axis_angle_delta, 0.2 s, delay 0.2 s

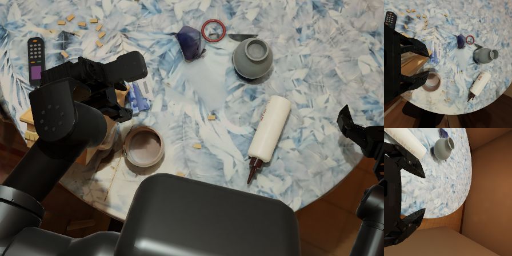R 479 -322 109, 77 23 -60, 28 -96 -1, 95. L 314 231 164, 14 -25 -96, -86 -52 1, 49. Camera 119 17 1170, 17 5 -98, 27 -96 0

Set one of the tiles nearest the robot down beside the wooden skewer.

left position: -5.7 -10.0 -3.6; rotation: 0.34 0.14 -0.93 21.4; gripper: 3.0
